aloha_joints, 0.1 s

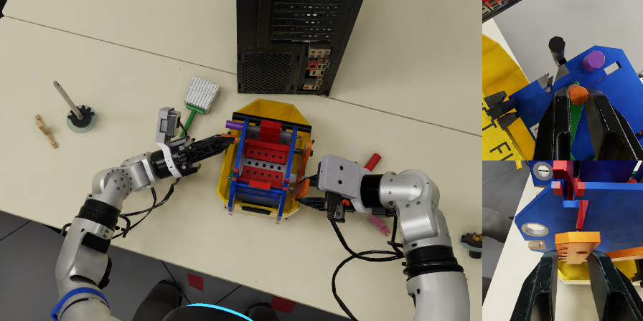R joints -87 -65 84 24 67 -2 73, 312 -60 172, -10 81 -58, 99 13 2, 23. L joints -38 35 -12 30 -90 42 -48, 366 83 154, 53 -81 25, -50 -6 87, 12. Camera 81 -28 942, 31 10 -95, 30 -96 0
[-0.660, 0.613, -0.208, 0.522, -1.577, 0.726, -0.832, 0.15, -1.523, -1.130, 1.470, 0.413, 1.166, -0.036, 1.280, 0.28]

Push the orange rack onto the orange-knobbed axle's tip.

[-0.660, 0.613, -0.208, 0.522, -1.577, 0.726, -0.832, 0.00, -1.490, -1.118, 1.481, 0.433, 1.150, -0.054, 1.263, 0.00]
